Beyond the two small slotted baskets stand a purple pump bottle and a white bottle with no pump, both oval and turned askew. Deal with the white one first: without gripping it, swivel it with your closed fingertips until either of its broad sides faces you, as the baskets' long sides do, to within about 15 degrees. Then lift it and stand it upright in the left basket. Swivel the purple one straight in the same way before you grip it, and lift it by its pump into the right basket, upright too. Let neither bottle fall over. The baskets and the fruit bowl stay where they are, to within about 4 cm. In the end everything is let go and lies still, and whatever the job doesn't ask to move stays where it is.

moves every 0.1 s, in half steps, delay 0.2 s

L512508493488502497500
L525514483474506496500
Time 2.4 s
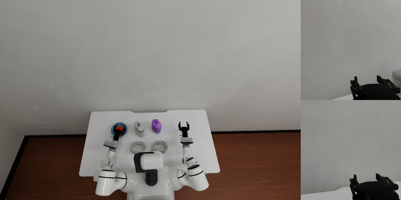C557 R575830408499498600600504501062e571782307 L435821396522495597597508479062e426782285

L534524470462506496500
L538528466454506495500
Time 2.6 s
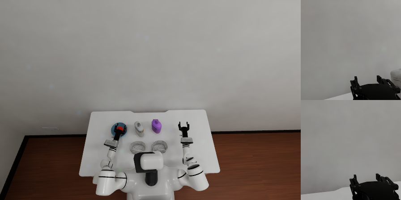C557 R575830408499498600600504501062e571782307 L439822395524503597597504476062e424781278

L538526468458506498486
L530522472464504502486
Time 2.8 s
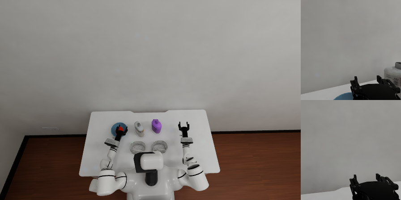C557 R575830408499498600600504501062e571782307 L443825392527518595596496473062e420780270

L530524474464502500478
L532520474464502500485
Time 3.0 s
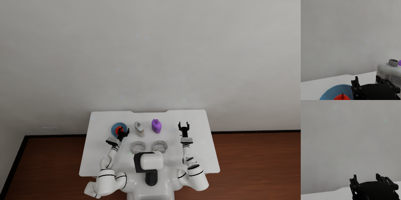C557 R575830408499498600600504501062e571782307 L447827389529530591596492473050e415777267

L534520474464502502478
L533518476464502502485
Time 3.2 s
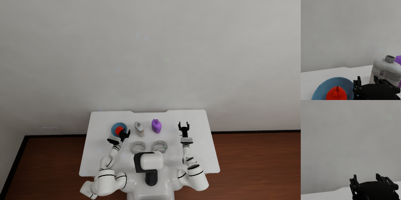C557 R575830408499498600600504501062e571782307 L450829386529542586596488474037e410774268

L533518476464502502478
L533518478466502502485
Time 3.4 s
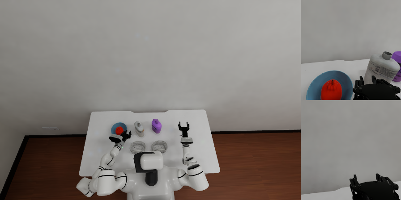C557 R575830408499498600600504501062e571782307 L454831383529553579596484475024e404770273

L533516478468500504482e492488562
L531516480470498504489e503494560
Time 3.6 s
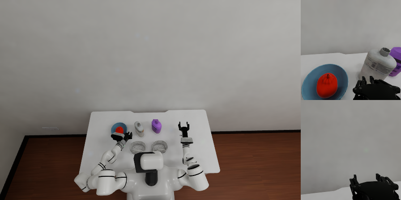C557 R575830408499498600600504501062e571782307 L458834381530563572596481477011e401768280

L537516478468498502500
L540518474466498506500
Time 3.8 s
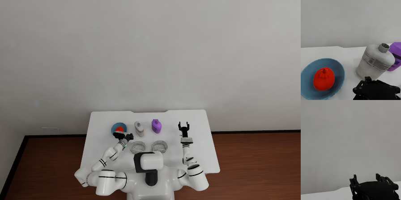C557 R575830408499498600600504501062e571782307 L460835379528571564596481480000e401767286

L533512480474498506500
L529508486480500503500
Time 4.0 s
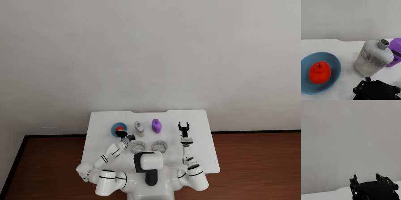C557 R575830408499498600600504501062e571782307 L464838376525580555597480484000e403766294

L512506493488498501500
L504500500
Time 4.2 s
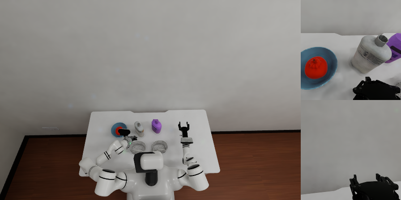C557 R575830408499498600600504501062e571782307 L467839374524584549597480485000e404765299

hold
hold
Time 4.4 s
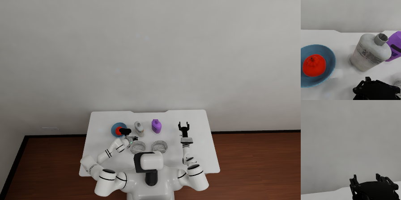C557 R575830408499498600600504501062e571782307 L467839374524585548597480486000e405765301

hold
hold
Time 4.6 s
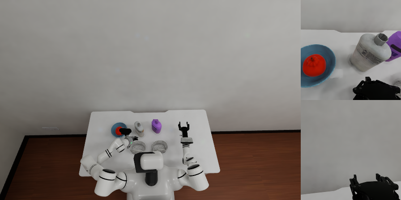C557 R575830408499498600600504501062e571782307 L467839374524585548597480486000e406766301

L507526514
L514552527
L522560531
L522558531
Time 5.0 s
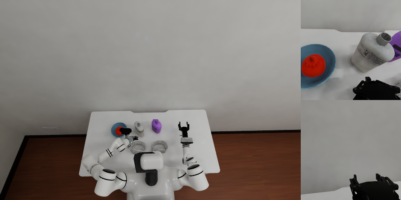C557 R575830408499498600600504501062e571782307 L468844377523585548597481487000e408767302

L522540529
L523526525
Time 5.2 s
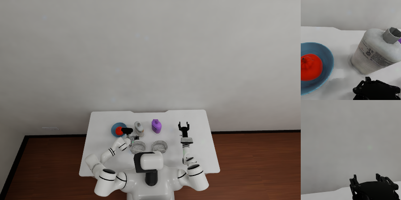C557 R575830408499498600600504501062e571782307 L470850380523585548597480487000e412769304

L533510526504500500500
L541502526506498500500
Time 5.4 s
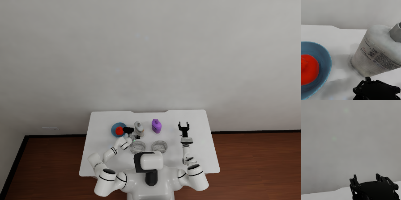C557 R575830408499498600600504501062e571782307 L472853383523585548597481487000e415770306

L546498533508498498500
L542498538508498498500
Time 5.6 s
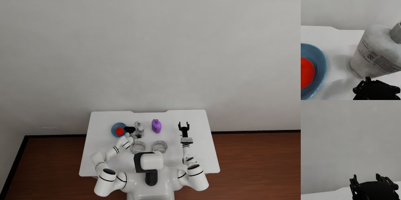C557 R575830408499498600600504501062e571782307 L475853385523584550597481488000e419771308

L537498546508498498500
L537496550510498499500
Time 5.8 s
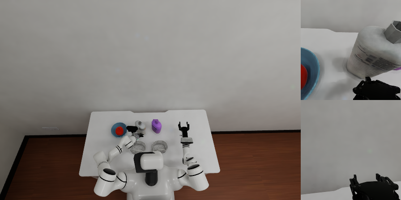C557 R575830408499498600600504501062e571782307 L479854389522583552598481488000e424772309

L527496548510496501500
L522498543508498500500e530488530
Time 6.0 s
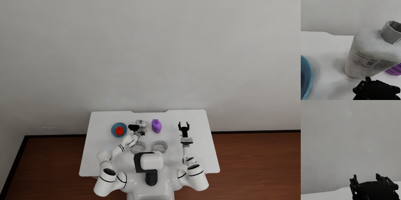C557 R575830408499498600600504501062e571782307 L482853394522581555598481489000e428772311

L512498527e513488523
L505496510
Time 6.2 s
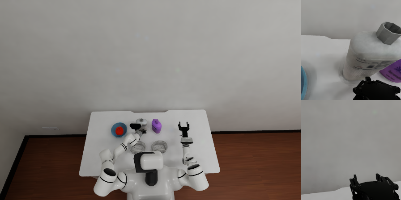C557 R575830408499498600600504501062e571782307 L485854398521579557598481490000e431771314

hold
hold
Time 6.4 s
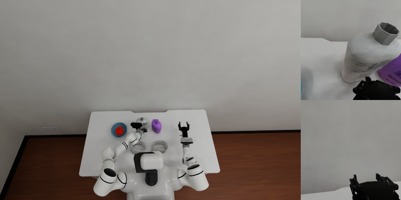C557 R575830408499498600600504501062e571782307 L485853400521579558598482489000e432771315

hold
L493476484506504500500
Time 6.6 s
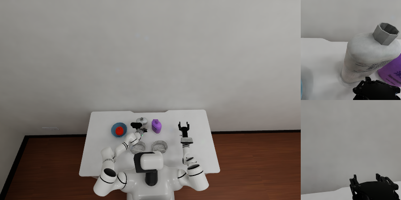C557 R575830408499498600600504501062e571782307 L485853400521579558598482489000e431771314

L488454465512510499500
L474434466524518499514
L465418476534524498508
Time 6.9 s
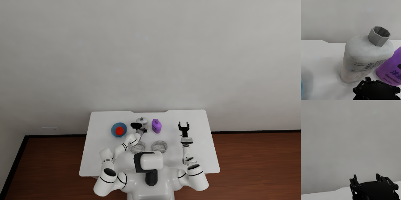C557 R575830408499498600600504501062e571782307 L486848396524576560597481485000e426772311

L463408484540528498518
L463408486540528498512
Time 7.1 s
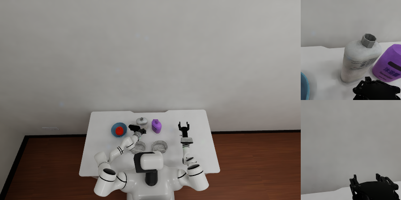C557 R575830408499498600600504501062e571782307 L483839394531568567595483474008e418772304

L468414496538526498523
L472420502538526498516
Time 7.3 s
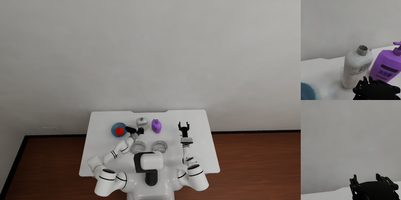C557 R575830408499498600600504501062e571782307 L480829393538557573592487462018e409770297

L479436517534522498520
L484456527528518498513
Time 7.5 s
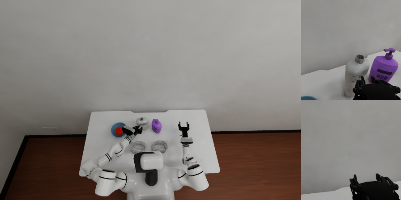C557 R575830408499498600600504501062e571782307 L477819394547544576586493450034e403768292

L492474536522516497510
L498484538518514497505
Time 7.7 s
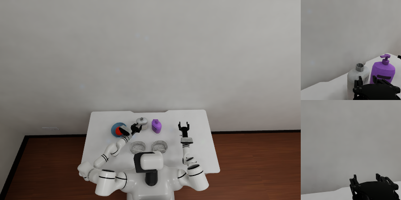C557 R575830408499498600600504501062e571782307 L476816396551538577584497446043e403767292

L503492522510508499500
L506496504
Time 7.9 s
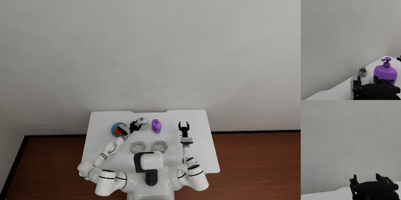C557 R575830408499498600600504501062e571782307 L475814400555532577581500442046e403767293

L504498498
hold
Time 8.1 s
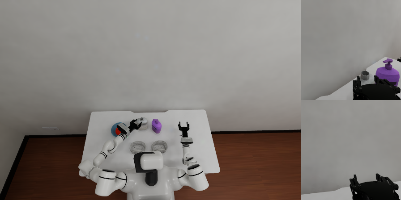C557 R575830408499498600600504501062e571782307 L475814401556531577581500441047e404767294

hold
L517508517
L532516538
L536512538
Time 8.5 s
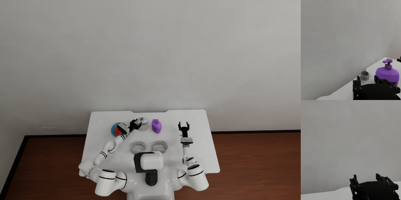C557 R575830408499498600600504501062e571782307 L476814402556531577581501441047e406768296

L528508530
L515506517500500498460
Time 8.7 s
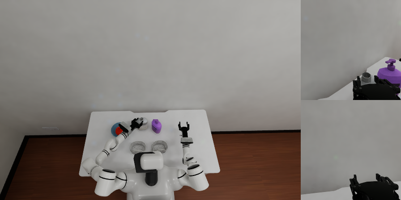C557 R575830408499498600600504501062e571782307 L480816407556531577581501441047e409769299

L508502508500500498460
L504500502500500500465
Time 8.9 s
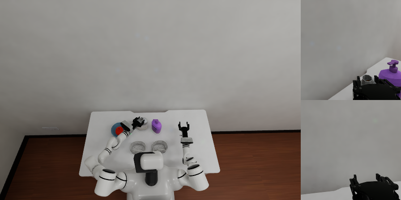C557 R575830408499498600600504501062e571782307 L481817409556531577580500441035e411769301

L502500502500500500470
L502500500500500500470
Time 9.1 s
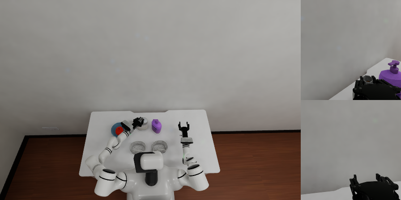C557 R575830408499498600600504501062e571782307 L481817409556531577580500441030e411770302

L502500500500500500470
hold
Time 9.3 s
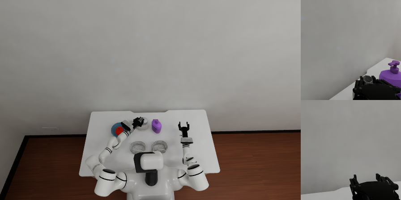C557 R575830408499498600600504501062e571782307 L482817409556531577580500441030e411769301

L497480484
L494460468500502500490
L487438443500506500490
L482428427500506500490
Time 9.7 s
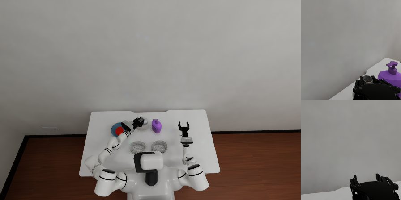C557 R575830408499498600600504501062e571782307 L482813406557531576580500440030e407768299

L481424415500506500490
L479426411498506500490
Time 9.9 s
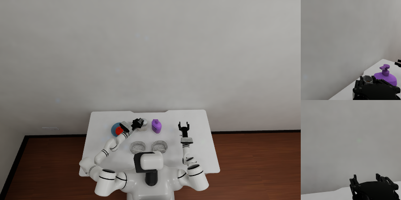C557 R575830408499498600600504501062e571782307 L481805398559530575578500438030e401763295

L479432405498506502490
L480438401500506502490
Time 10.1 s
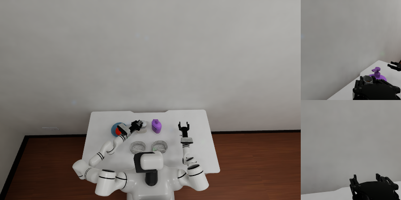C557 R575830408499498600600504501062e571782307 L479797389561530573577500436030e394758289

L480456399
L482470399500504500490
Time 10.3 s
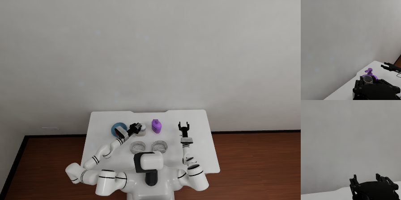C557 R575830408499498600600504501062e571782307 L478790379563531572575500434030e389752282

L487490411
L488500423
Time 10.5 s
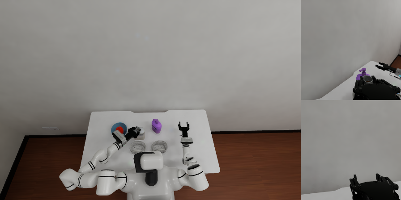C557 R575830408499498600600504501062e571782307 L476787368564531571574500433030e387748273

L491508441
L495508454498502500490
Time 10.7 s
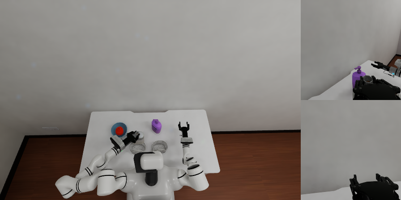C557 R575830408499498600600504501062e571782307 L475787361564531570574500433030e387746264

L497504476
L501500490
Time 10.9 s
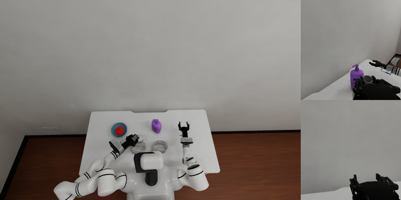C557 R575830408499498600600504501062e571782307 L474788356564531570574500433030e388745259

hold
hold
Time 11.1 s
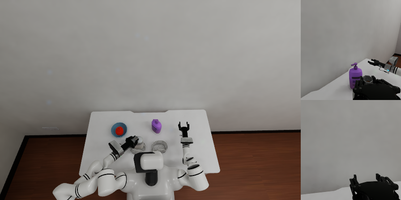C557 R575830408499498600600504501062e571782307 L474788355564532570574500432030e388744258

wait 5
L500532500502502500490
L498564500502504502490
L496592502
